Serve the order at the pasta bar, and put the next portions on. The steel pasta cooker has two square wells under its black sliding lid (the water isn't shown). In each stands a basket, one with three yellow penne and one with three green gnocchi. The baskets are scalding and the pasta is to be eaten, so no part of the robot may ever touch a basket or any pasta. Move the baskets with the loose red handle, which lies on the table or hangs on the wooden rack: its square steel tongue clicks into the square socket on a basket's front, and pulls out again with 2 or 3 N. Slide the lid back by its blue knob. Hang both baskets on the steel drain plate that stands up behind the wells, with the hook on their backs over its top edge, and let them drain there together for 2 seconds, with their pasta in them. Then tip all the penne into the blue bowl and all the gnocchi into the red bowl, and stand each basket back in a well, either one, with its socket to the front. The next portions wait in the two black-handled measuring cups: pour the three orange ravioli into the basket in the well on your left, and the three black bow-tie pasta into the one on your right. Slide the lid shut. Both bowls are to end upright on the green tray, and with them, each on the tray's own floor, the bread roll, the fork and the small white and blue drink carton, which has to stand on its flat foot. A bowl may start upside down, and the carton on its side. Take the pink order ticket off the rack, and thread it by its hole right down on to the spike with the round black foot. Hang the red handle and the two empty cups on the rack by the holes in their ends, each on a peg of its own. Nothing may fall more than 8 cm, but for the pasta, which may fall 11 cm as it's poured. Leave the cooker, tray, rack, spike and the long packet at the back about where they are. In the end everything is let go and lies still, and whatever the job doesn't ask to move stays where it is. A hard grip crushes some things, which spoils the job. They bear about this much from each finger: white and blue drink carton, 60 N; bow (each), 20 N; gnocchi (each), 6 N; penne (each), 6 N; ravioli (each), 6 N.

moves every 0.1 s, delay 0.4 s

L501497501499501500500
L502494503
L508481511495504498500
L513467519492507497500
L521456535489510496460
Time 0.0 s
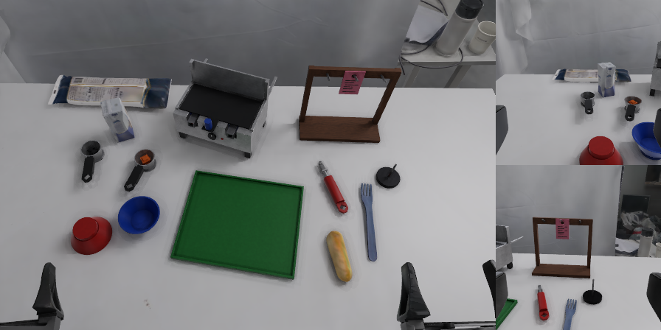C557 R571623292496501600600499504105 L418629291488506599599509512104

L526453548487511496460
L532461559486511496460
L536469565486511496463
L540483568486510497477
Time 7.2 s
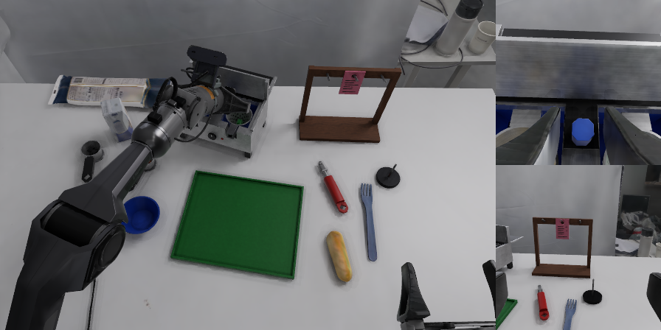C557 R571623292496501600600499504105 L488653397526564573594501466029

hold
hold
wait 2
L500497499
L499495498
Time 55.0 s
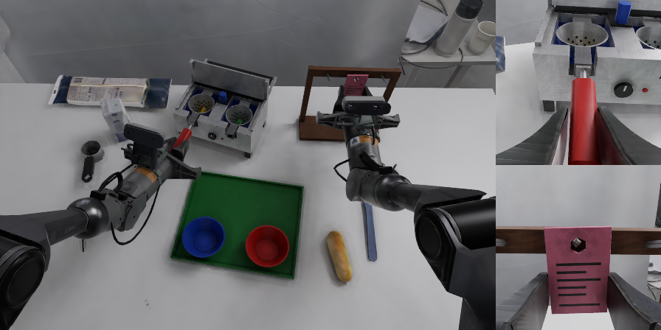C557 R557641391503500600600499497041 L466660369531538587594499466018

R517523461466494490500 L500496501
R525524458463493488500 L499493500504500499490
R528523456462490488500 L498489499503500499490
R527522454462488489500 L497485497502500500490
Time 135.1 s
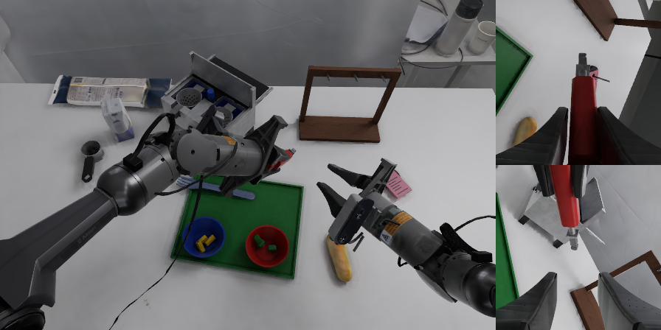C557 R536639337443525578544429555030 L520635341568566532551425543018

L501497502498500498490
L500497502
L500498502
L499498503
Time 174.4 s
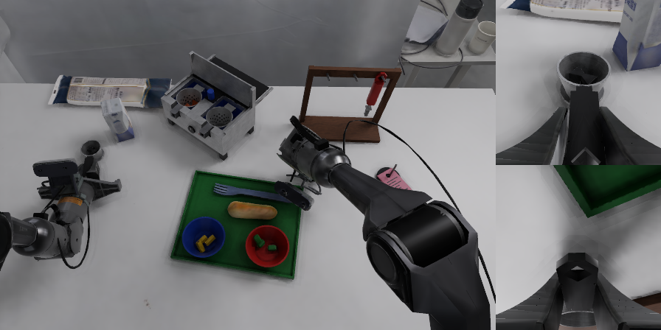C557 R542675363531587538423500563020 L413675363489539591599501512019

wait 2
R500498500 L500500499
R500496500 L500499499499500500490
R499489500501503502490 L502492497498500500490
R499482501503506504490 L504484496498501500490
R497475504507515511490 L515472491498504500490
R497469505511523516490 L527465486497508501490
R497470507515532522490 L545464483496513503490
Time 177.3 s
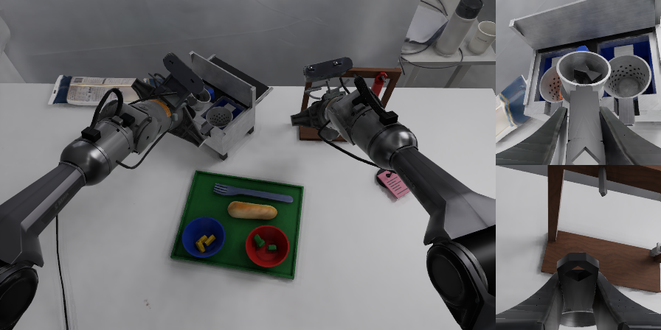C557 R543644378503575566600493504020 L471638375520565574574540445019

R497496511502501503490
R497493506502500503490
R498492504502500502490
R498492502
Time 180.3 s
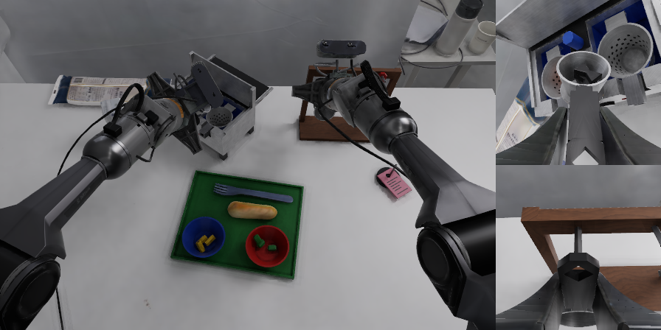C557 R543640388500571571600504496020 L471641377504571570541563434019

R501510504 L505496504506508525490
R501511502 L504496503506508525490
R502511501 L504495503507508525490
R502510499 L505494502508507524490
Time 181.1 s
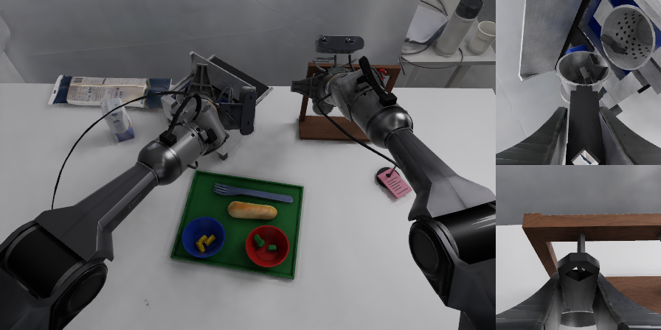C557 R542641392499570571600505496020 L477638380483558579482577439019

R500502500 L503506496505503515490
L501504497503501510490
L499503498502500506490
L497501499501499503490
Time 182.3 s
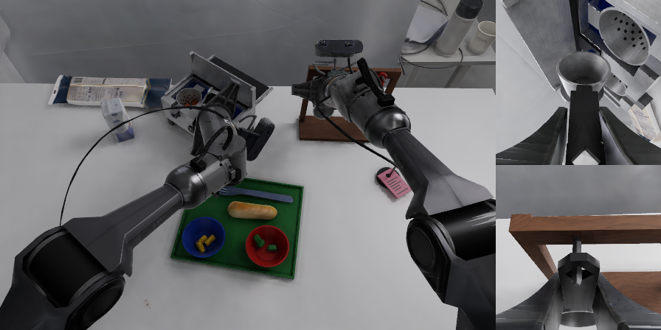C557 R543643391500572570600504496020 L481639379478543588449572452019

hold
hold
L499505498497498496490
R500500500 L499510495493496491490
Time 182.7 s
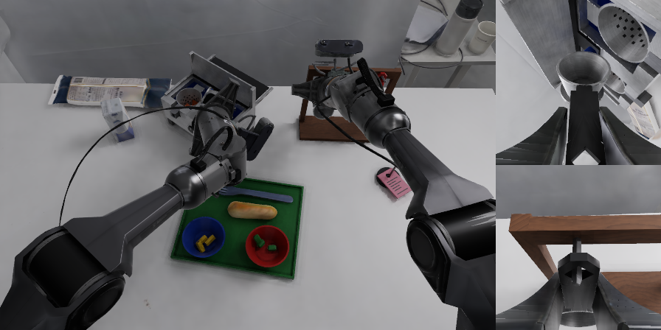C557 R543643391500572570600504496020 L481639379478543587450572452019

R500501503 L496507495490492480490
R500502506501500499490 L494500497487488471490
R500505509 L495484500488488462490
R501509510 L496470501490489457490
R502509509 L509462488493495456490
R502508508 L521459476496500457490
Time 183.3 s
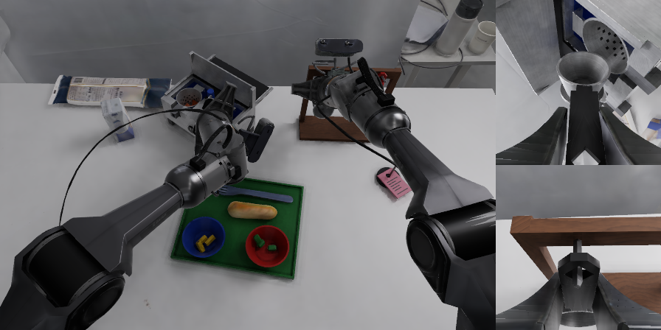C557 R543643392500571570600504496020 L481643376479555581466573441019

R503507505 L540465460497506459490
R503506504 L553473449497510459490
R503505502 L564483447496510458490
R503504501 L571487450496509456490
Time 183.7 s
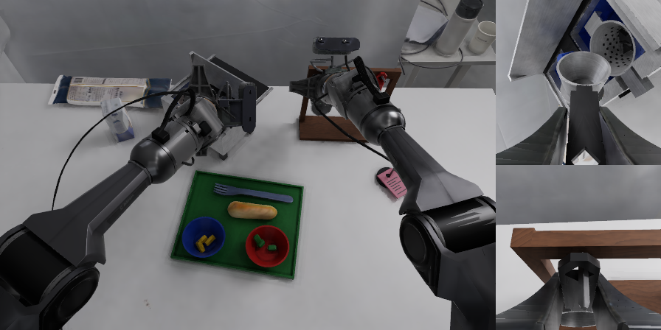C557 R542644395500571570600504496020 L480635373498569572508572431019

R503504501499500500514 L575494460494504454490
R503504501499500500513 L574500469492500454490
R503504500499500500510 L569512485491494457490
R502504500 L564525497489490460490
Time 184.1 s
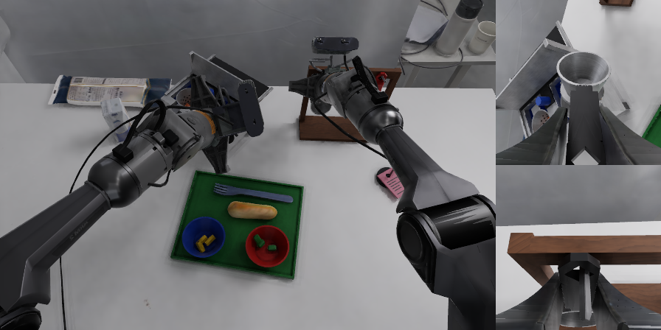C557 R542645396500571571600504496020 L497630356533566567530560426019

R500504499 L556541513489487466490
R500503499 L549551523490484471490
L542552533494484477490
L537549538498484481490
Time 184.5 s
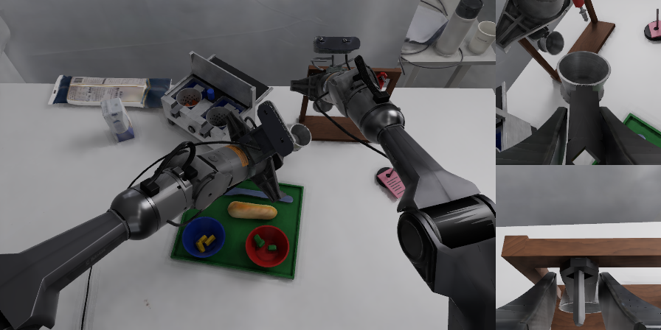C557 R543645396500571571600503496031 L521636348558552563554533423019

L528541536500487484490
L521535530502489487490
L512523521502492490490
L507513515503494493490
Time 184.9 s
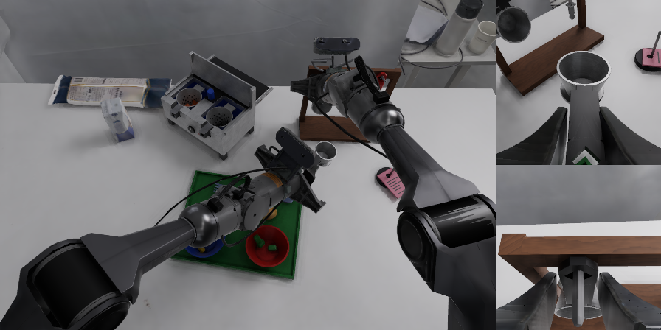C557 R543645396500571570600504496031 L536660355559546566571508430019

L504503510503496494490
L503500507503498496490
L501500505502498497490
L501499504502499498490
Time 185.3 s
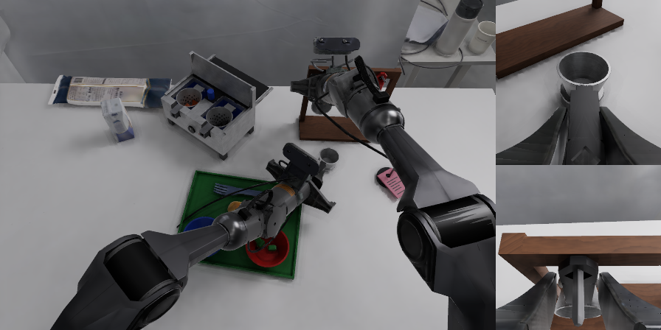C557 R543646396500571570600504496031 L540674361557542570577502436019

L501499504
L500499504
L500499504502499499515
L500499504502498499515
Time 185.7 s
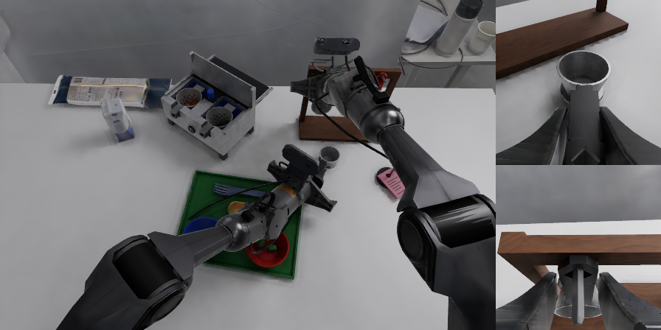C557 R543646396500571570600503496031 L541675362557540572578500438019

L500499503501499499512
L500495503
L501492503
L500493502
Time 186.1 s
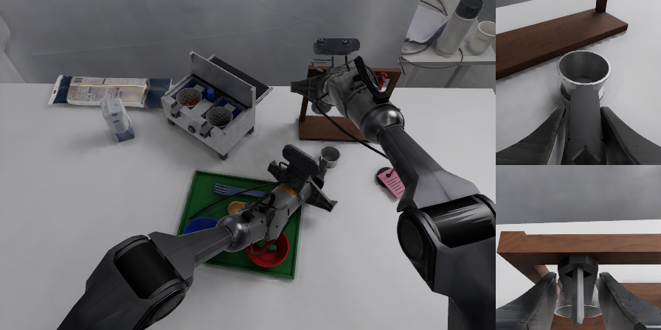C557 R543646396500571570600503496031 L541676362557540572578500438032

L500495502
L500497501
L499497501
L499498500
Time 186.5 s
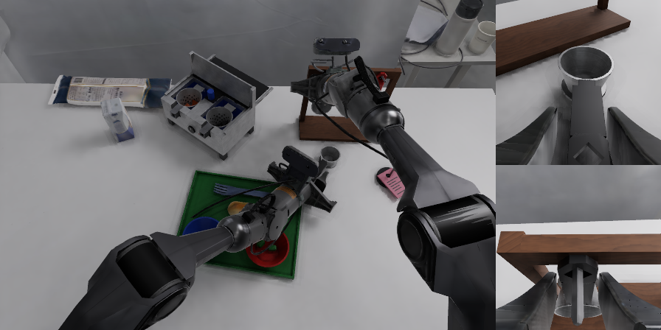C557 R543646396500571570600503496031 L541676362557539572578500438033

hold
hold
hold
hold
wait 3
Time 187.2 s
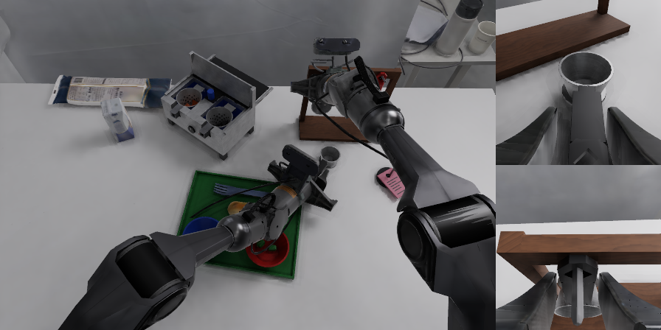C557 R543646396500571570600503496031 L541675363557539573579500438033

hold
hold
hold
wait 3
R499498499 L500499499
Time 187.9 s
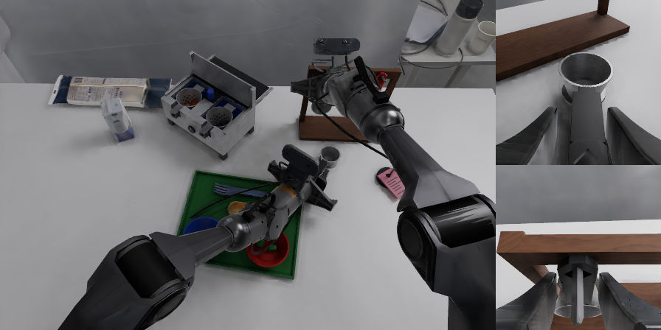C557 R543646396500572570600503496031 L541675362557539572579500438033

R499497498 L499497498
R498491491500498498500 L494491494
R497484485500497497500 L490484491501499500500
R495481478499490492500 L479475490501496498500
R493481474498484487500 L470468491501494498500
R492492474495475480505 L455464498501491497532
R491502475492469475505 L443463505500487496532
R492511477490464472500 L431466511501484497518
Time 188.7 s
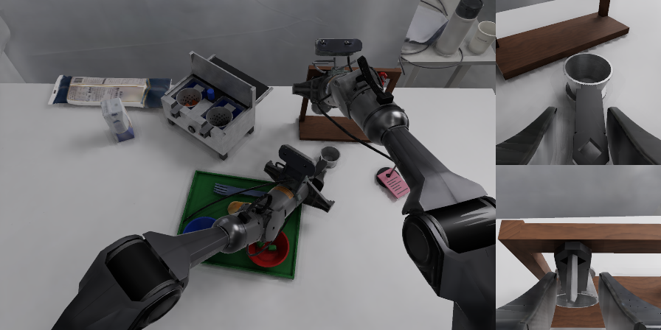C557 R544643392501572569600500499031 L537671360556539573579501439033

R492515478489462470500 L424470515501481497500
R492515478489460470500 L421476515501480498500
R491515479489460471500 L420480515501479498500
R491515480490460471500 L419485514501478498500
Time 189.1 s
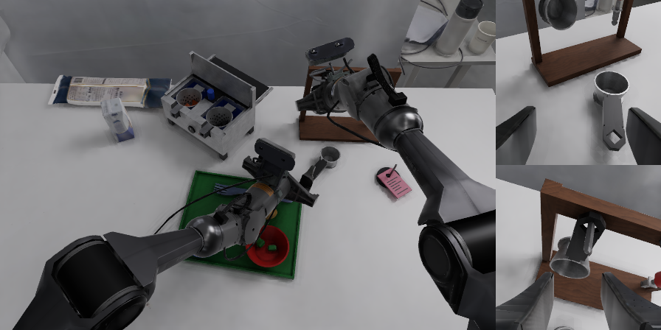C557 R543642384499578563592477531035 L522657359549536580586498448065

R492515481490460470500 L418489514501478499500
R492516482490460470500 L417493514500477500500
R493517483490461469500 L416496514500477500500
R495516484490461468500 L416501513500476501500
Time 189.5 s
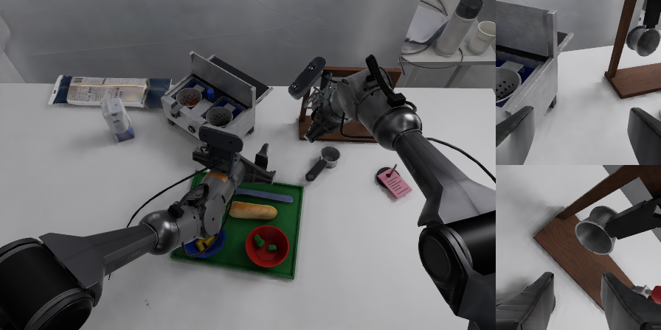C557 R543647377499586552557458570035 L496649363530533590595496470065

R495515485491460468500 L417505512500475501500
R495515485491460468500 L420512511498476502500
R496515484490460467500 L422517511497477502500
R496518481489462468500 L432521509496480503500
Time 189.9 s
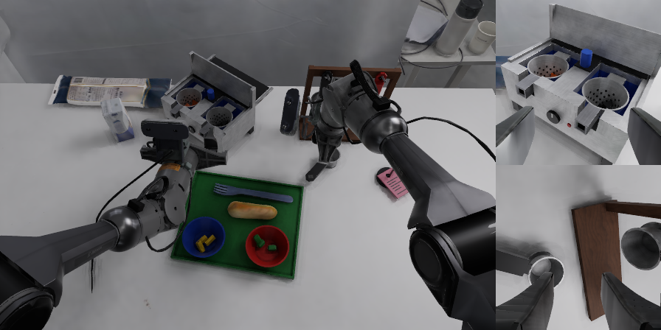C557 R541652370507590542506457590035 L468646368506532595600495495065

R495520480489464469500 L443525507496483503500
R495518482491470474500 L463522504496489503500
R495516484492475478500 L477516503497493502500
R497511490495483485500 L489510503498496501500
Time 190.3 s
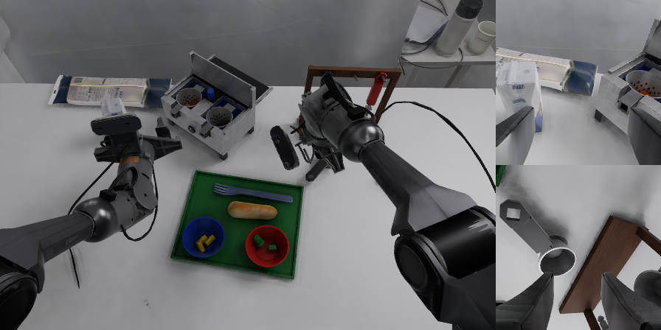C557 R539656365519590540453473584035 L442648371480532593598497522065

R499507494496488489500 L495506502
R499504497498494494500 L497505502
R499503499499497496500 L498504503
R500503499499498497500 L499503503
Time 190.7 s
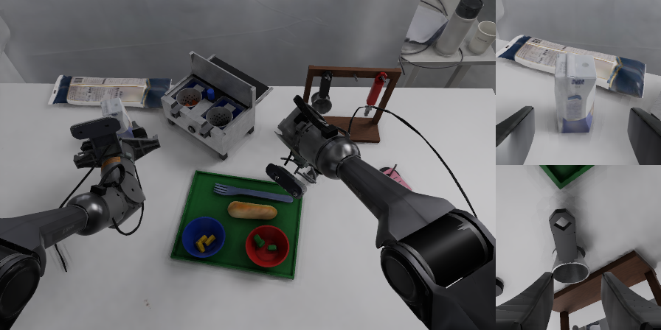C557 R538661359528588539426494566035 L433653372471534589595499531065

R501503499499499497500 L499504503
R501503499 L499503502
R500502499 L499502501
hold
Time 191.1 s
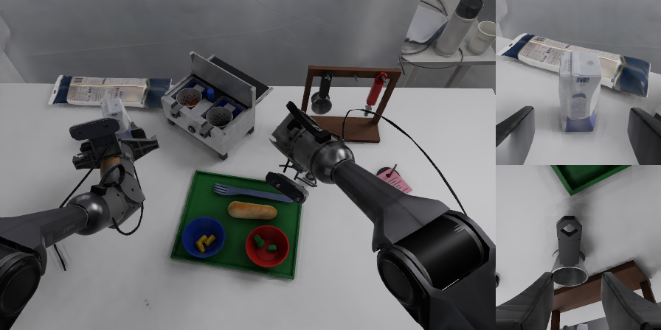C557 R537661359529587539422497563035 L432653372470534589595499532065

hold
hold
hold
hold
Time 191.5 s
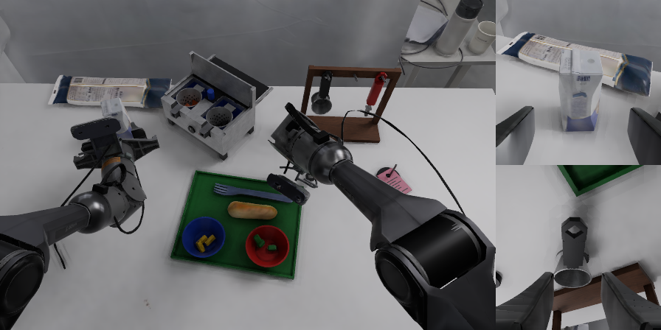C557 R538662359531587539422500562035 L432654372469535589595500533065

R500501501 L499501502
R501503502 L499502504
R503509504501502501500 L497506512
R506516507501503501500 L495510519500499500500
R508522508501503501500 L494515527
R510527510 L493518531
R511525509 L493518531
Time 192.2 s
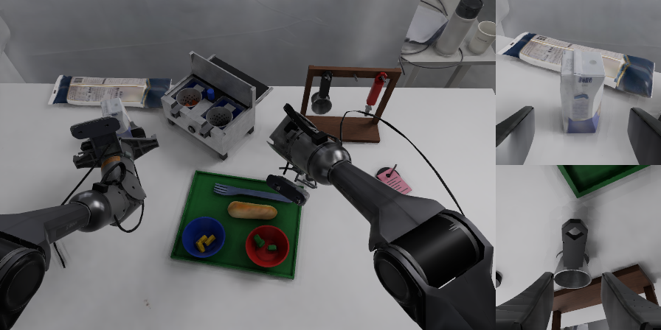C557 R538663359532587538422501562035 L431655374469534589594500534065

R509522508 L494517529
R506516506 L496515523
R504511505 L498513518
R503507503 L500510512
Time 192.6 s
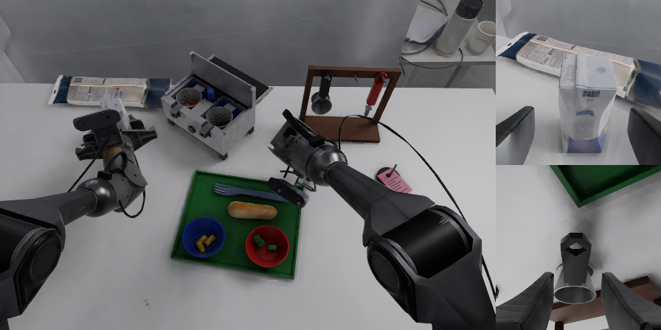C557 R540670361533587537423501564035 L427660383466534588593500536065

R503505503 L501507509
R503504502 L503504505
R503503502 L503502503
R502503501 L504501502
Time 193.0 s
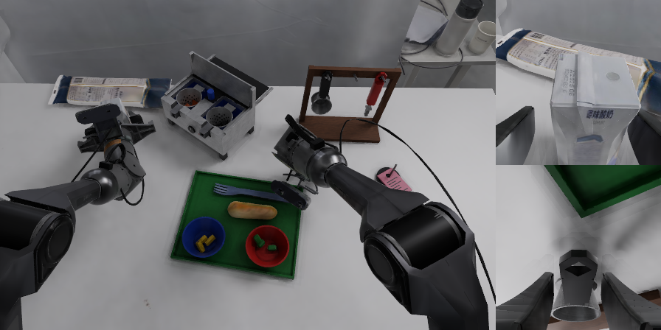C557 R541674362533587538423501564035 L425665390467534588593500536065

R502503501 L504501501
R502502501500501500465 L503501501
R501501501500501500465 L503501501
R500500501500501500480 L503501501
